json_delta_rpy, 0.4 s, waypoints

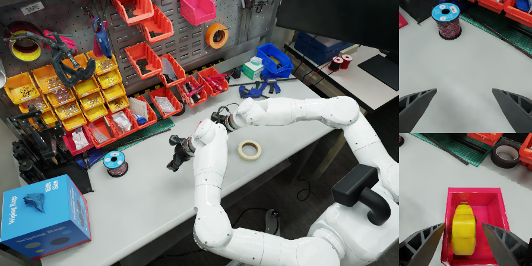R 636 45 94, 51 30 -81, 50 -86 0, 55. L 604 275 138, 47 30 -83, 53 -85 0, 81. Camera 41 565 1125, 49 -37 -79, -59 -80 1

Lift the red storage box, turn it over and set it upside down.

{"right": {"position": {"x": 2.7, "y": 1.6, "z": -3.6}, "rotation": {"roll": 0.1, "pitch": -0.1, "yaw": -0.1}, "grip": 0.00}, "left": {"position": {"x": 0.2, "y": 0.1, "z": 0.1}}}
